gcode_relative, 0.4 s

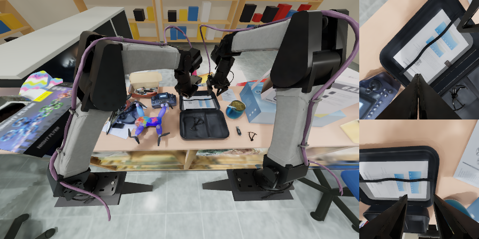R 420 -209 69, -3 5 -100, 3 -100 -5, 49. L 400 -68 67, 21 -25 -95, -66 -75 5, 0. Camera -21 -3 458, 57 -2 -82, -2 -100 1

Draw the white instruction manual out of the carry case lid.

T1 G91 G1 X-0.4 Y0.2 Z-0.8 A0.0 B0.0 C0.0 S49.5
T2 G91 G1 X-0.4 Y-0.2 Z-0.7
